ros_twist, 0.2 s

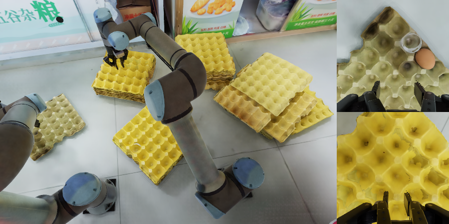R 651 208 134, 0 0 -100, -49 87 0, 30. L 337 627 110, 20 -4 -98, 16 99 0, 62. Camera -143 -6 962, 50 -3 -87, -9 -100 -1

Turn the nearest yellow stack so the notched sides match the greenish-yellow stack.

right_twist: {linear: {x: -0.002, y: 0.002, z: 0.053}, angular: {x: 0.00, y: 0.00, z: 0.00}}
right_gripper: {position: 0.030}
left_twist: {linear: {x: 0.000, y: 0.000, z: 0.000}, angular: {x: 0.00, y: 0.00, z: 0.00}}
left_gripper: {position: 0.062}
